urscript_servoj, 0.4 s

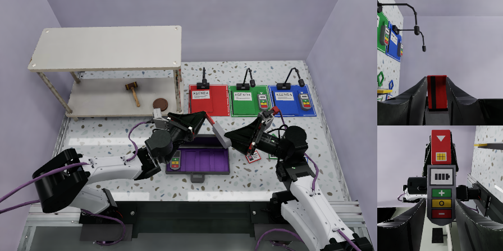R joints 11 39 18 18 -51 87, 186 -114 250, 47 88 -3, 0 -3 -100, 40. L joints -58 80 33 48 -28 -90, 268 -31 249, 87 -50 1, 0 2 100, 29. Camera -176 -5 964, 49 2 -87, 0 -100 -2
servoj([0.1995, 0.6775, 0.3203, 0.3178, -0.8987, 1.5233]) # right
rq_move(137) # right
servoj([-1.0145, 1.4013, 0.5792, 0.8372, -0.4909, -1.5791]) # left
rq_move(170) # left

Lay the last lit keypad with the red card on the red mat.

rq_move(255) # right
servoj([-1.0323, 1.3990, 0.5784, 0.8305, -0.4889, -1.5741]) # left
rq_move(255) # left
